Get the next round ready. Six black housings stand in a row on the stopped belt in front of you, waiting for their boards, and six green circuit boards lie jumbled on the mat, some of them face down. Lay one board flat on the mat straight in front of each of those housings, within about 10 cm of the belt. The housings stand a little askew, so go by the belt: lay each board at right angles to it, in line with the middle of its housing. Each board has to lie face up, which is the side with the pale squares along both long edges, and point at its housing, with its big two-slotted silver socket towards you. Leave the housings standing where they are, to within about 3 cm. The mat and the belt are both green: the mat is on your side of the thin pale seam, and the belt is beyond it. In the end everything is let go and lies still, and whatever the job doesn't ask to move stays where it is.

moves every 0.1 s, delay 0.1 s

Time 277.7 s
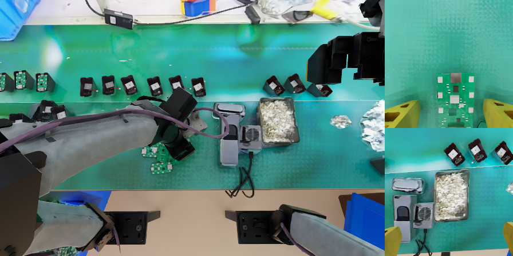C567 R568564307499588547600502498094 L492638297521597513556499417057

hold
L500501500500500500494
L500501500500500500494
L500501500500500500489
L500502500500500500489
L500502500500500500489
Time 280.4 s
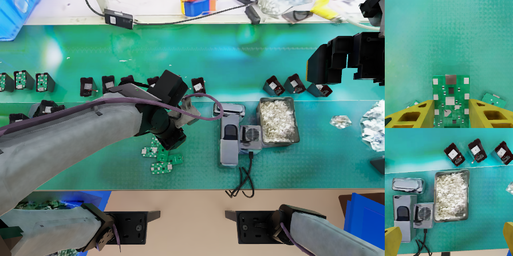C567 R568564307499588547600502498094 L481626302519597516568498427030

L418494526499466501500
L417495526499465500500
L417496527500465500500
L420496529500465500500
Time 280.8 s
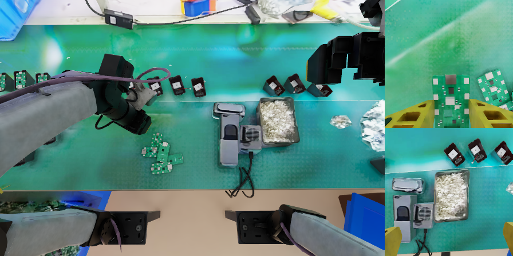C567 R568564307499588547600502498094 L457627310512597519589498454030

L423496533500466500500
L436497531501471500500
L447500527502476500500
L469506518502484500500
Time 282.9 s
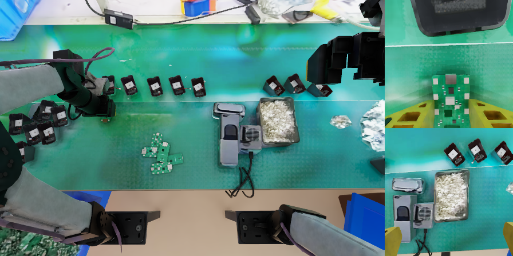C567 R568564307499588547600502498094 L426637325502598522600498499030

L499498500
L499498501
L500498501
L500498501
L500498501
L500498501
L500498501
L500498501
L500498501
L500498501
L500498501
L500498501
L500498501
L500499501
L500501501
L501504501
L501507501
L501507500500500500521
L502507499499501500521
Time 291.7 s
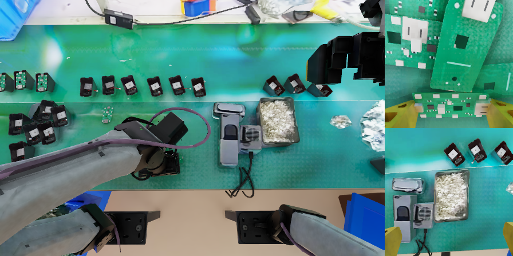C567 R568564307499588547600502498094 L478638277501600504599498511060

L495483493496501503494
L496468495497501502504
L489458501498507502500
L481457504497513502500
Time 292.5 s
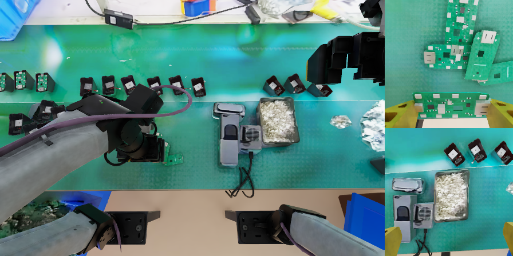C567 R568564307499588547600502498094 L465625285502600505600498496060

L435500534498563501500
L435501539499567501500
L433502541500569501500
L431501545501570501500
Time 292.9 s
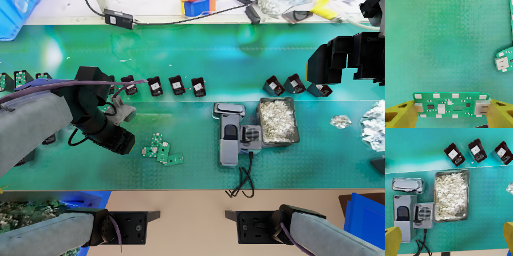C567 R568564307499588547600502498094 L441625295502600502586499448060

L430502548502571501500
L429502549502571501500
L434504545501567502500
L441505541501563502500
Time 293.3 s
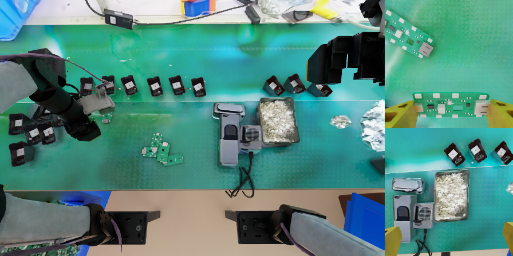C567 R568564307499588547600502498094 L420625308502600503552502414060

L461511530500550501500
L476516521499539500500
L492522511498526499500
L499525508497516498500
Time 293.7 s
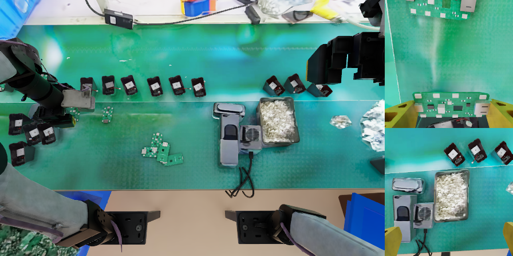C567 R568564307499588547600502498094 L405627319500600505510505401060

L502524506498509498500
L503525505498506497500
L504521503498504497500
L506518500497503497500
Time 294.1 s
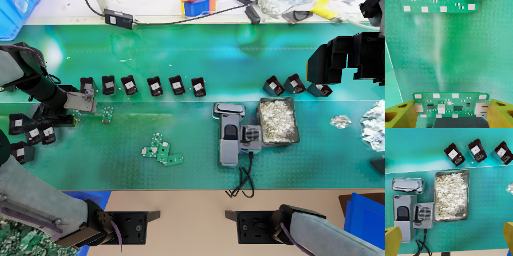C567 R568564307499588547600502498094 L403632322500600506502506400060

L507514497497503497500
L507512495496503496500
L507512494496503496500
L508511494496503496500
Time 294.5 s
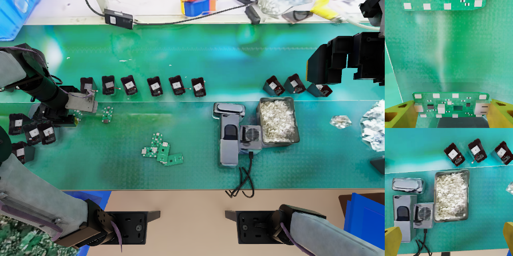C567 R568564307499588547600502498094 L403633322500600506501506400060

L508511495496502496500
L508511494496502496500
L508512494496502496500
L508511494496502496500
L508511494496502496500
L508511494496502496500
L508511494496502496500
L508511494496502496500
L508511494496502496500
L507510495496502496500
L506507497497502497500
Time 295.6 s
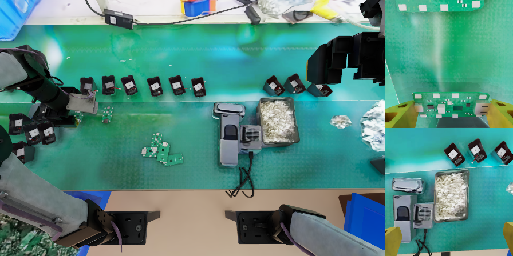C567 R568564307499588547600502498094 L403635322500600505501505400060

L505503498498501498500
L504500499
L503500498
L503500498
L503500498
L503500498
L503500498
L503500498
L503500498
L502500499
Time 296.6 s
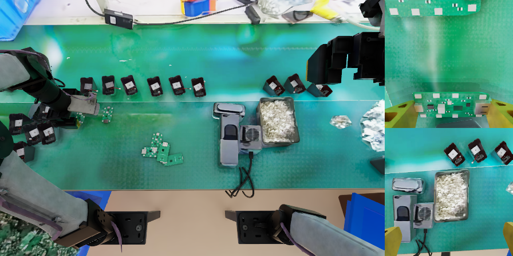C567 R568564307499588547600502498094 L404636321502600503500503400060

hold
hold
hold
hold
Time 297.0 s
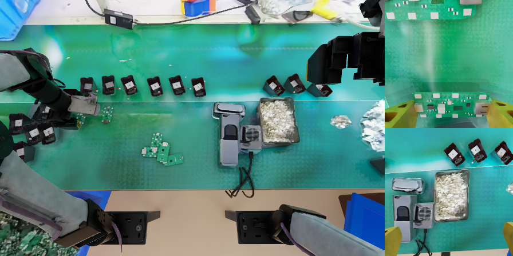C567 R568564307499588547600502498094 L404636321502600502500502400060

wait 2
L500499502
L499498502
L500500502
L500501502
L502504502
L503507502
L503507502501500500514
L502507501501499500511
L501505499501499500507
L501503499
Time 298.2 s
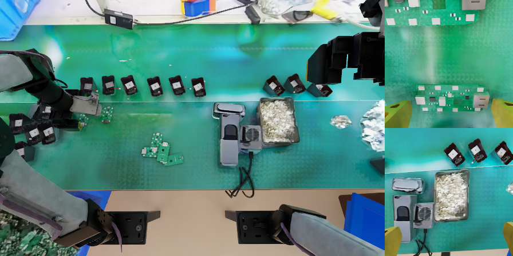C567 R568564307499588547600502498094 L405637321503600503500503400071

L501488495
L500474491
L501456486
L501438485
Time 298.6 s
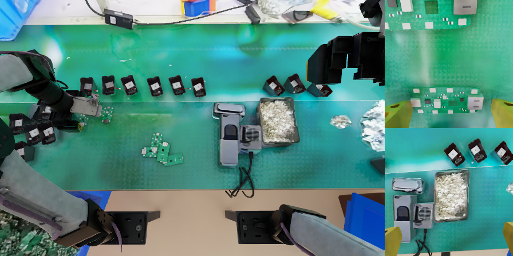C567 R568564307499588547600502498094 L406636319504600501500501400071

L508431483503494502500
L517434478502489502500
L539458471501477501494
L556478469500467502494
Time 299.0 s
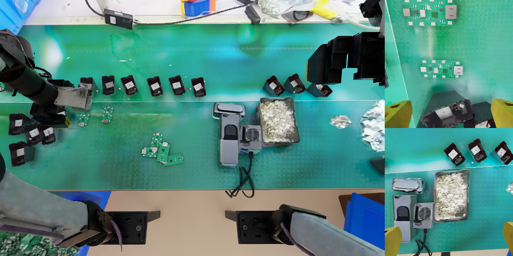C567 R568564307499588547600502498094 L410616315502600505507505400069

L570496468501458502489
L571505468503450502490
L567507473507444503494
L565506479511440503500
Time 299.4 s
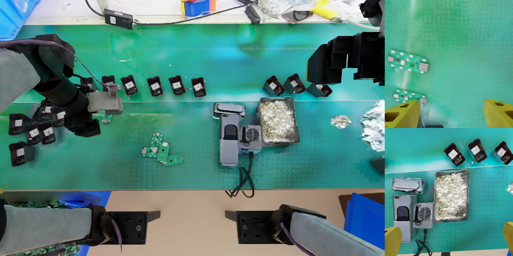C567 R568564307499588547600502498094 L434616305501600502533501406057

L565505484515438501500
L566506486517437499500
L566506487518437497500
L567507488519437494500
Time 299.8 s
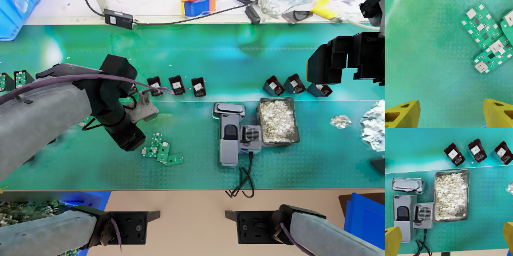C567 R568564307499588547600502498094 L458620296497600507571507429057

L555509492518444493500
L543512496517451493500
L522515504513463495500
L507518510510474497500
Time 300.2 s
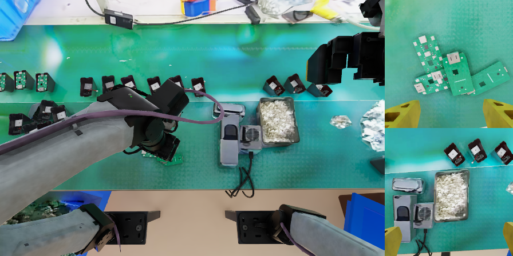C567 R568564307499588547600502498094 L478623290497599515593508464057

L498518513509483499500
L498518512508490499500
L498514512508493500500
L498510511508495500500
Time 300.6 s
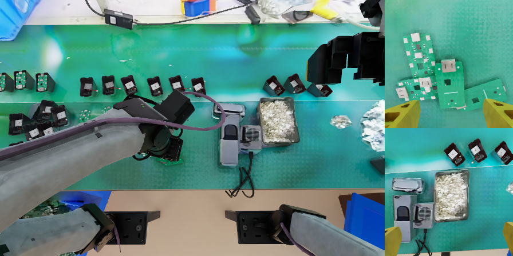C567 R568564307499588547600502498094 L479629290496599516597508479057

L498504511508496500500
L497501511507497501500
L497500510507497501500
L496500509506497502500
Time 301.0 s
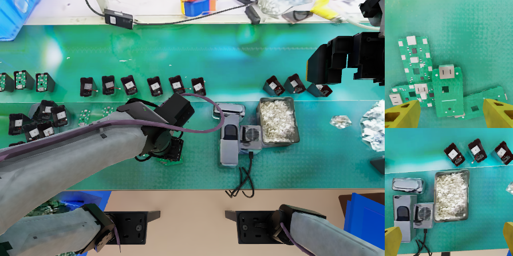C567 R568564307499588547600502498094 L479631290497598518598507480057

L496500509506497502500
L495500508506497502500
L495499508506498502500
L496499508506498502500
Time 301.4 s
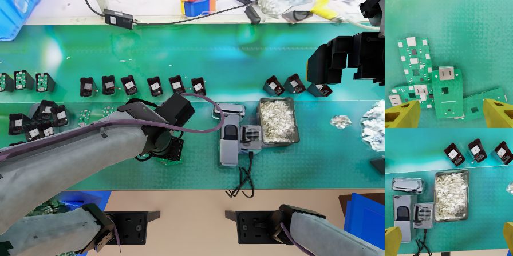C567 R568564307499588547600502498094 L479631291497598518598507481057

L495499508506498502500
L495499508506498502500
L495499508506497502500
L495499508506498502500
L495499508506498502500
L495499508506498502500
L495499508506498502500
L495499508506498502500
L496499507505498501500
L498498505504498500500
L500497503
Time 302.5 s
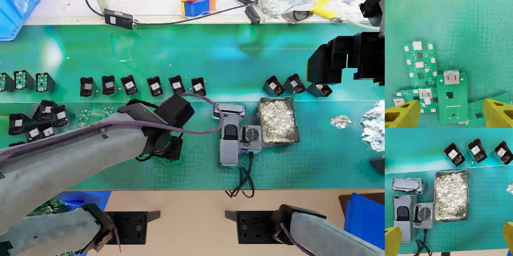C567 R568564307499588547600502498094 L478632292495598521598509481057

L500497502
L500497502
L500497502
L500497501
L500497501
L500497501
L500498499
L499499497
L499500495501499498500
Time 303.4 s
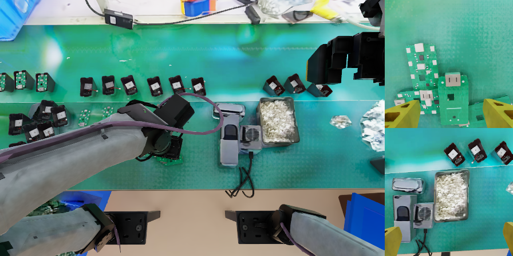C567 R568564307499588547600502498094 L478632292494597522598510482057

L499501494
L500501494501499497500
L501501493500499496500
L502501492500500496500
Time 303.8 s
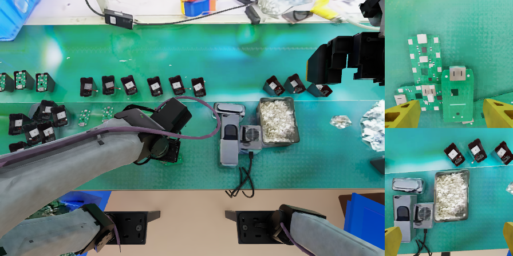C567 R568564307499588547600502498094 L477633290494597522598509484057

L503501492500500496500
L504503492500500496500
L504504492499500495500
L504504492499500495500
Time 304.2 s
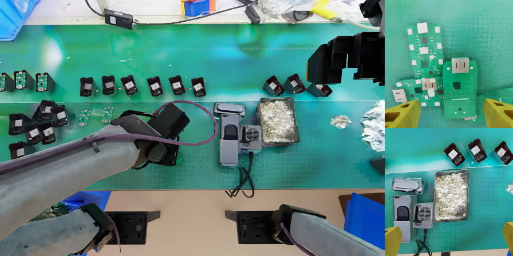C567 R568564307499588547600502498094 L476634288495597522598508484057

L505502494500500495500
L506502496500500496500
L506504498500500496500
L506506498499500497500
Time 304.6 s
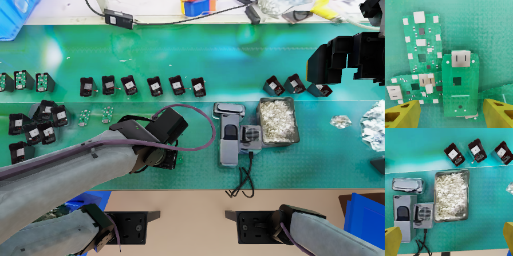C567 R568564307499588547600502498094 L476636286497597523599507484057

L505508498
L505508498
L504510498
L504510497
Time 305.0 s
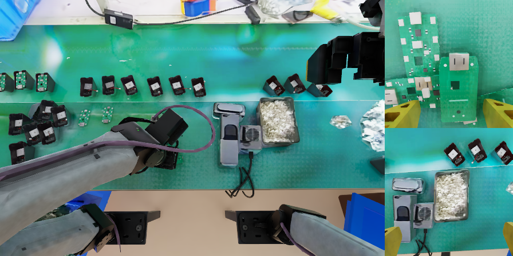C567 R568564307499588547600502498094 L476637287497597523599506485057

L504511497
L500500500500500500500
hold
L500499500
hold
L500500500500500500494
L500500500500500500494
L499501500500500500489
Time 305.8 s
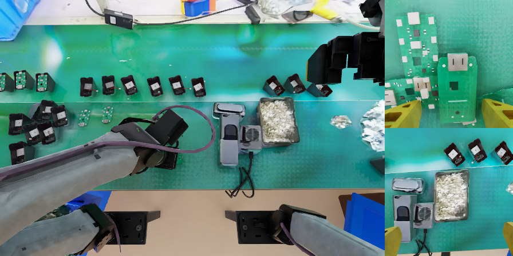C567 R568564307499588547600502498094 L476637287498597524599506484051

L499501499500500501489
L499501499500500500489
L499502500500500500489
L499502500499500500489
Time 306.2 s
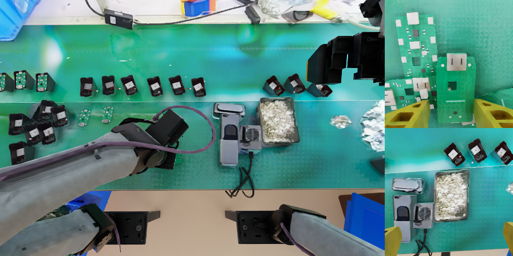C567 R568564307499588547600502498094 L476637287498597524599506484035

L499502499499500501490
L499502499499500501493
L499502499499500501494
L499502499499500501494
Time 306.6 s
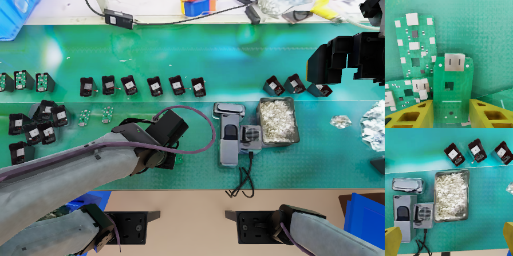C567 R568564307499588547600502498094 L476637287498597524599506484031

L499502499499500501504
hold
L499502499
L499502499
hold
L499496499
L499491499
L500479499
L501467501500501499500
R500500501500500500494 L512460508502504494500
R499500502501500501494 L520459513503509488500
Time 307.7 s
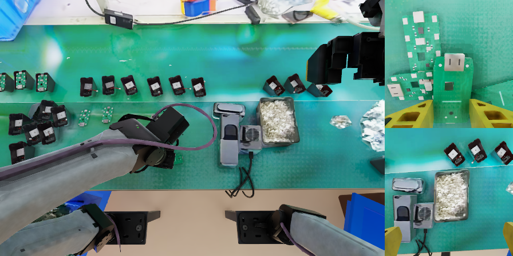C567 R568564307499588547600502498093 L476633287497597523599507484031

R491505517505503509489 L537471523505519479500
R483510532509506517489 L551481531507529471500
R462519555515510537489 L564480542516539465500
R445523573520513552489 L573473551525547460500
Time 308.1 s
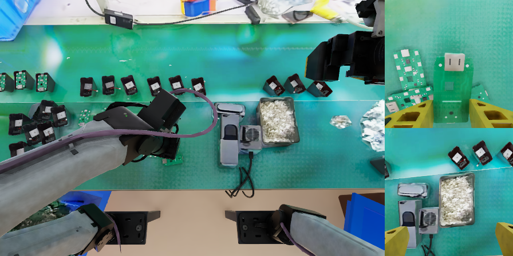C567 R566567311493587550599511494079 L484626293516595526595492471031

R428521572518511567489 L571460553537552460500
R419512566516507575489 L565450550546554461500
R417501541509499577489 L554438543556555464500
R416496519503491577493 L547428537563554467500
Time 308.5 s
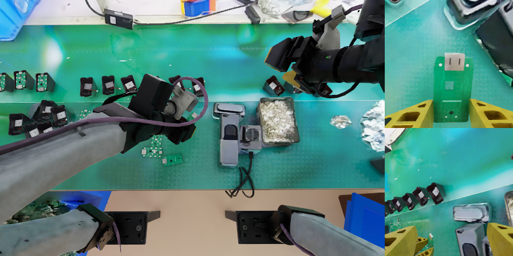C567 R544584328449561560568572484060 L501620310563570533564478427031

R421492485494480571500 L534422526572553471500
R427491459488472565500 L524419516579551474500
R441487446487467550500 L511422501585549478500
R452487441487464538500 L502425490589547482500
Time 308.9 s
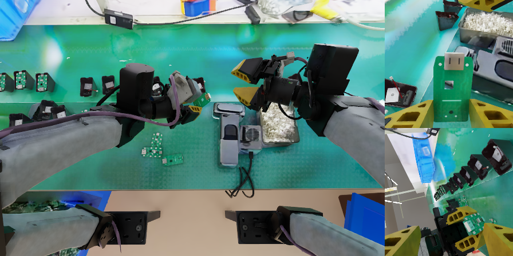C567 R523591320413523543513596475058 L506605319589532532526520406031

R462482456494467523500 L494434478589542486500
R468485468498471514500 L489443470587539489500
R473487480501477507500 L489459468570531492500
R477489487502481504500 L491471470555524494500
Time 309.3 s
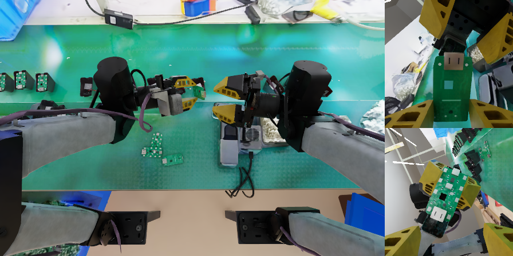C567 R513589309402508518502595469058 L503593318599506516506574433031

R485490493503487503500 L495485476536517496500
R491493496503491502500 L497496482523511498500
R496498497502495501500 L498499488515507499500
R497497498502496501500 L498499491510505499500
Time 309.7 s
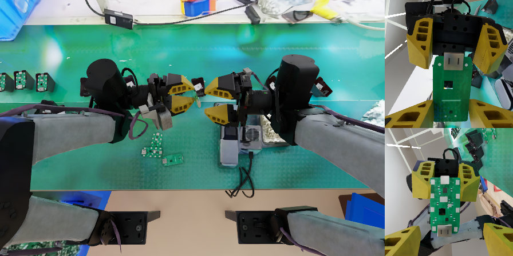C567 R509587307400505507503595469058 L502590313600500503501591459031

R497497499502497501500 L498497493508504499500
R498496499503497501500 L498497493506504499500
R498497499503497501500 L498497494505504500500
R498497499502497501500 L498497494504504500500
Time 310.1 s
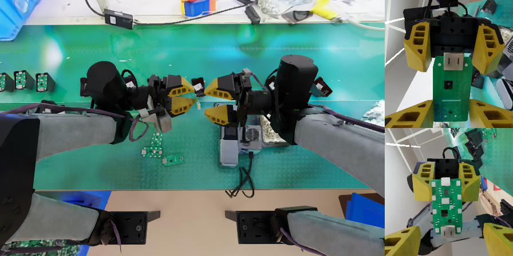C567 R508587307400505506503595469058 L502590312600499502501593463031

R498497499503497501500 L498497494504504500500
R498497500503497501500 L498497495503503500500
R498497500503497501500 L498497495503503500500
R498497500503497501500 L498497495503503500500
R498496500503498501500 L498497495503503500500
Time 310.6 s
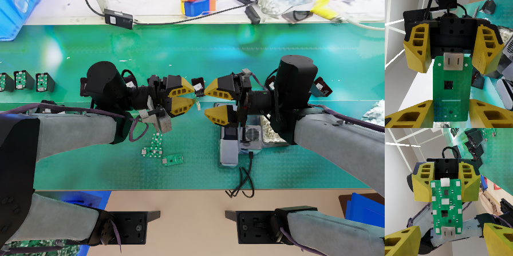C567 R508587307400505505503595468058 L502590312600499502501593464031

R498496500503498501500 L498497495503503500500
R498496500503498500500 L498497495503503500500
R498497500 L498497495503503500500
R498497500 L498497495502503500500
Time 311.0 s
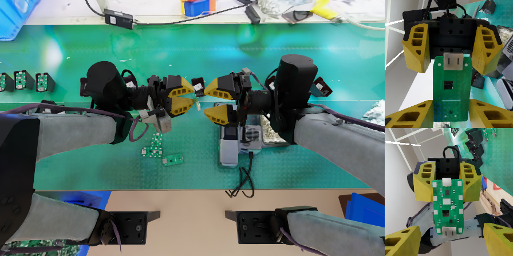C567 R508587307400505505503595470058 L502590312600500502501594465031

R498498499 L498497495502503500500
R499499499 L498497495502503500500
R499498499 L498496495503503500500
R499498499 L498496495503503499500
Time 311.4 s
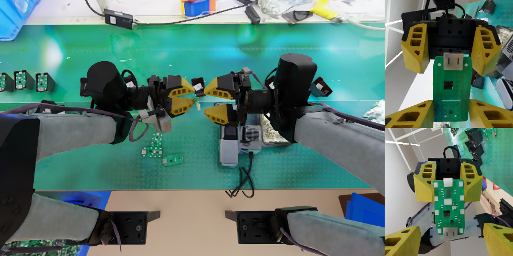C567 R508587307400505505503595470058 L502590312600500502501593464031

R499498499 L498496495503503499500
R499497500 L498496495503503499500
R499497499 L498497495502503500500
R499497499 L498498495502503500500
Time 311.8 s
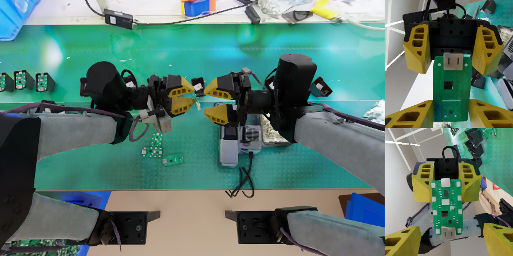C567 R508587307400505505503595470058 L502590312600499501501594465031

R499497499 L498498495501503500500
R499497500 L498498495502503500500
R499497500 L498498495502503500500
R499497500 L498498495502503500500
R499498499 L498498495502503500500
R499499499 L498498495502503500500
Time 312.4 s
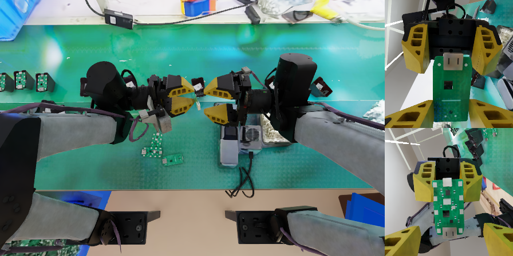C567 R508587307400505504503595470058 L502590312600499501501594465031

R499499499 L498498496502503500500
R499498499 L499498497
R499498499 L499497498
L500497499
